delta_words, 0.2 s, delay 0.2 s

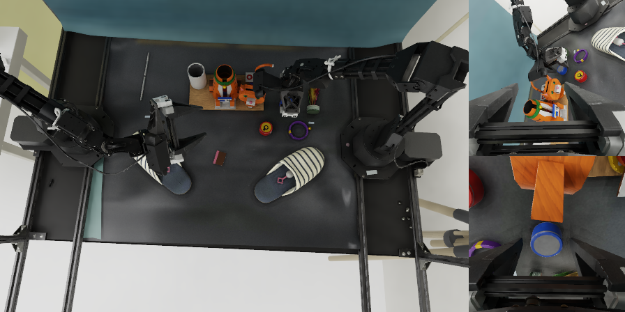R 183 919 406, 1 100 0, 4 0 100, 63. L -74 664 242, 89 27 37, 10 68 -73, 61. Camera 943, 1 97 23, 100 -1 0

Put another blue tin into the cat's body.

R near 1 tipaway 0 close 34 L right 0 open 1
